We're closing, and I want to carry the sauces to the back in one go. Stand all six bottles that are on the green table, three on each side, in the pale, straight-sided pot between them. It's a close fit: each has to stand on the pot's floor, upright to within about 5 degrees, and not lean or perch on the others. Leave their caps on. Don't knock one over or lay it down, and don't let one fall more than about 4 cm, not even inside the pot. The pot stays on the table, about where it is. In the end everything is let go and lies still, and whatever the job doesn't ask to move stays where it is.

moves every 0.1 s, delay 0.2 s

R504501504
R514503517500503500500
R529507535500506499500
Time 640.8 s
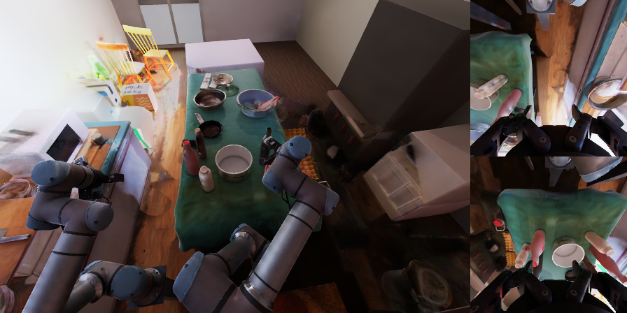C552 R543684382492588546401498487088 L362683356493589545401501483088

R546513558499510499500
R560522580500513498500
R571534599500516498500
R558530581500513499500
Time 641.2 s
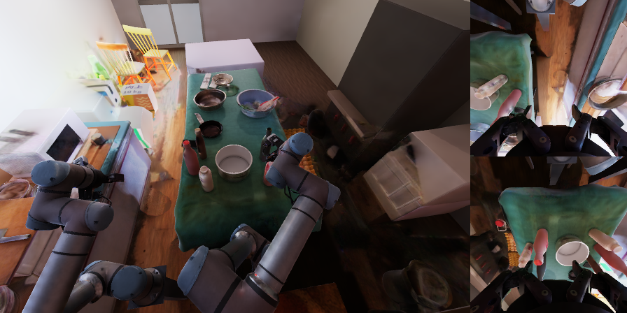C552 R549686389494589546400498491088 L362683356493589545401501483088

R560540590501514499500
R559551595502516499500
R560563603502517498500
R547553583502514499500
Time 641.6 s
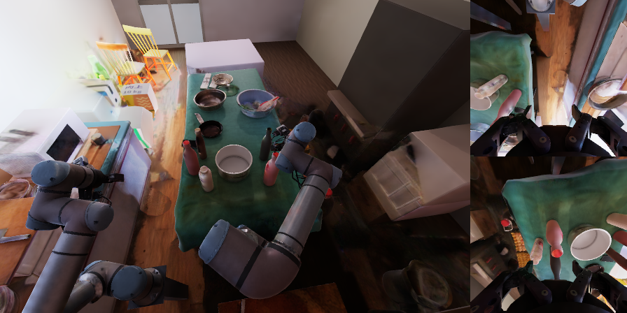C552 R564694410500589546400499503088 L362683356493589545401501483088

R542558581502514499500
R536559574503513499500
R531558567503512499500
R524549553503510499500
